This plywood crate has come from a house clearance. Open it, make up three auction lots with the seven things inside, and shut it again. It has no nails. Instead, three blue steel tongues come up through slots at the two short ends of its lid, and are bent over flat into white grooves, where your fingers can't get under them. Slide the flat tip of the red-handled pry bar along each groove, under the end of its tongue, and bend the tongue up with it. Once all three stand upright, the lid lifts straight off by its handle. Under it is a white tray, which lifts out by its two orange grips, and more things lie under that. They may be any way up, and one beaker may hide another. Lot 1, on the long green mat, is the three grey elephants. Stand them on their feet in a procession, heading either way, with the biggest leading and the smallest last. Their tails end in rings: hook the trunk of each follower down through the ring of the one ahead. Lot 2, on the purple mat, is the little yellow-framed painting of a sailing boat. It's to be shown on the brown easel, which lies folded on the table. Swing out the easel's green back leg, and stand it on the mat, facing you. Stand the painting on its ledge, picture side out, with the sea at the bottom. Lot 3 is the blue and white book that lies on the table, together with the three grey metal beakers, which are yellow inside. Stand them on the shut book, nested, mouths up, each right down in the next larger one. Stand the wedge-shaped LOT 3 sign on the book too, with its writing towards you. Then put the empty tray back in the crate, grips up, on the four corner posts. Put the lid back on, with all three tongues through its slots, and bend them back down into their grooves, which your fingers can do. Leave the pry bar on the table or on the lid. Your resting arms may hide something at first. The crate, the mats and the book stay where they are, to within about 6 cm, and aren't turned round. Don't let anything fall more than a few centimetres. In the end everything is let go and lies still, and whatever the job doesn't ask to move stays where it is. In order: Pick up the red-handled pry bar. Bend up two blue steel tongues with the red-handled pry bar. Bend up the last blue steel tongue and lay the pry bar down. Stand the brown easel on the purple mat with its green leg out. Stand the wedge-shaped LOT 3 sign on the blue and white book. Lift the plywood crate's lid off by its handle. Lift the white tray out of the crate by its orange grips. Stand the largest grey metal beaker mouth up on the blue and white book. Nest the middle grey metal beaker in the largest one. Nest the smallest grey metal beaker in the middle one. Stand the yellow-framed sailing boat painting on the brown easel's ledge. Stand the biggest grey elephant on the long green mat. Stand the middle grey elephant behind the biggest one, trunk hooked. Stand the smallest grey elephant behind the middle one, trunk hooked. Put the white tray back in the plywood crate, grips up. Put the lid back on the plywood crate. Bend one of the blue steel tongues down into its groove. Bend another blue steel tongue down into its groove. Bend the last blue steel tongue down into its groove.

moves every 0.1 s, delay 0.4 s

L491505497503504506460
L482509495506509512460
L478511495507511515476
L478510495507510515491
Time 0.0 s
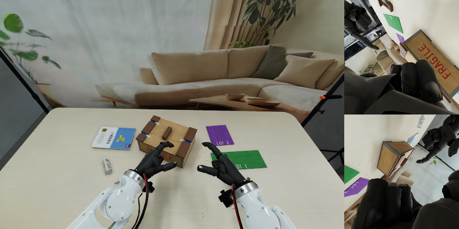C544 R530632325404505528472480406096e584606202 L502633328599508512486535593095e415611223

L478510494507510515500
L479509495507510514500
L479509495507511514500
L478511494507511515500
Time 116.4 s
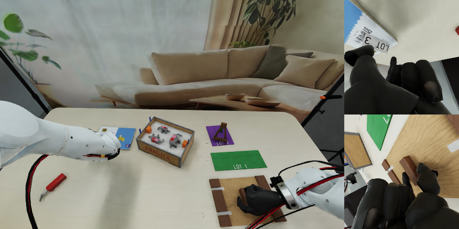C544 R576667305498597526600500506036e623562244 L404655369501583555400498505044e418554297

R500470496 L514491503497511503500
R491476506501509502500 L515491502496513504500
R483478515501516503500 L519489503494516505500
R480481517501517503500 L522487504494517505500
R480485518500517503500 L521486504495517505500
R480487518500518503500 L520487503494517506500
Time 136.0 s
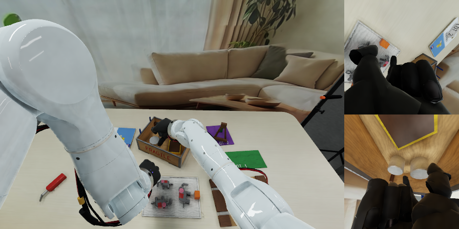C544 R487659374461591487532500405060e551601277 L477650310491598483504517598036e459521297

R495506499
R497503500
R497503500
R496504500
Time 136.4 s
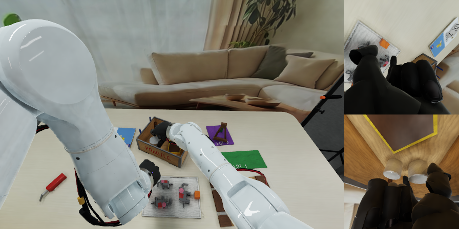C544 R486662374461591487532500405060e550601277 L477650310491598483504517598036e459521297

R495505499
R497503500
hold
hold
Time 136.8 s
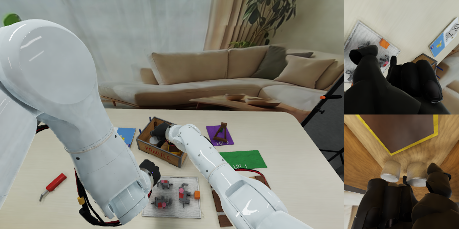C544 R485664374461591487532500405060e549600277 L477650310491598483504517598036e459521297

R498499500
R498499500
R499499500
hold
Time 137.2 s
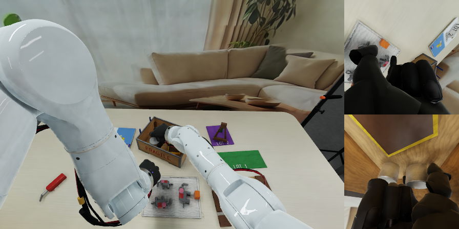C544 R484665373461591487532500405060e548600277 L477650310491598483504517598036e459521297

R500499501501500500471
R500500500500500500471
R501501500500500500483
R501501500500500500483
R501501500500500500483
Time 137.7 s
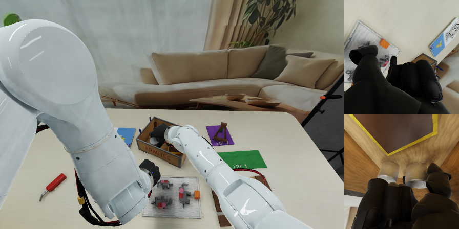C544 R484665374461591487532500405054e548600277 L477650310491598483504517598036e459521297

R500488500
R500476500
R499462502
R500456501
R500453501
R500453502
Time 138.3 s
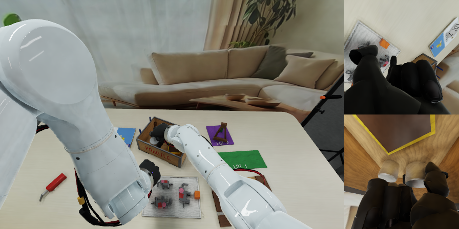C544 R484661373462591487532499405054e549601277 L477650310491598483504517598036e459521297

R500471502
R500489502
hold
hold
